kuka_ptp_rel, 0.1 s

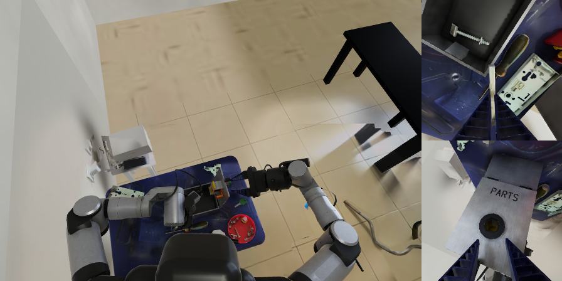R joints -51 -62 52 -69 -140 66 -32, 411 -140 214, 6 83 -56, -91 -19 -37, 40. L joints -65 43 -68 -115 64 88 44, 280 72 125, 4 -4 -100, -65 -76 0, 8. Camera 73 -40 1272, 46 0 -89, 1 -100 1

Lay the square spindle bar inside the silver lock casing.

R: GRIP(40.3)
L: PTP_REL {A1 0.53, A2 0.18, A3 -1.74, A4 -2.15, A5 -1.63, A6 -0.38, A7 1.75}
L: GRIP(0.0)
